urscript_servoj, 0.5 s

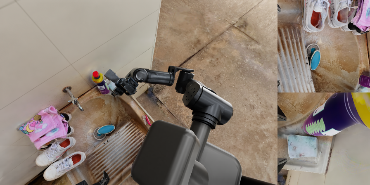R joints -13 -38 17 -111 -103 56 -75, 449 -245 73, 49 -6 -87, -14 -99 0, 68. L joints -57 98 -95 -146 72 22 16, 292 227 110, 53 -41 -74, -61 -79 1, 107. Camera 152 6 918, 17 -33 -93, -88 -47 0
servoj([-0.2224, -0.6581, 0.2880, -1.9313, -1.7929, 0.9824, -1.3161]) # right
rq_move(93) # right
servoj([-0.9965, 1.7093, -1.6589, -2.5443, 1.2628, 0.3874, 0.2854]) # left
rq_move(0) # left

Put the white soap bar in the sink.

servoj([-0.2268, -0.6934, 0.3054, -1.9190, -1.7967, 0.9270, -1.3103]) # right
rq_move(96) # right
